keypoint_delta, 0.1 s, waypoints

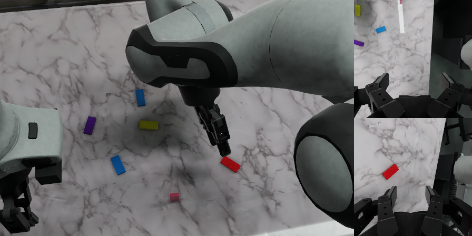R 86 839 338, 33 74 -59, 27 -67 -69, 48. L -220 650 183, 2 100 -6, 13 -6 -99, 85. Camera 945, 0 91 43, 100 0 0

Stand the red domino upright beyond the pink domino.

R489517487601483577485514486 L500500499499501501501500501
